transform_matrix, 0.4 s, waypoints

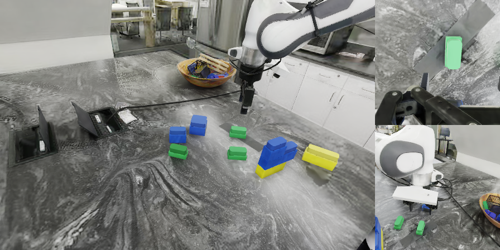R 548 -85 130, 0 1 -100, -40 91 0, 88. Camera 375 574 499, 43 -70 -57, -84 -55 4
matrix: -0.915 -0.404 0.001 0.548 -0.404 0.915 0.006 -0.085 -0.003 0.005 -1.000 0.130; gripper: 0.088

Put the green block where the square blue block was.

matrix: -0.917 -0.399 -0.001 0.548 -0.399 0.917 0.000 -0.085 0.001 0.001 -1.000 0.132
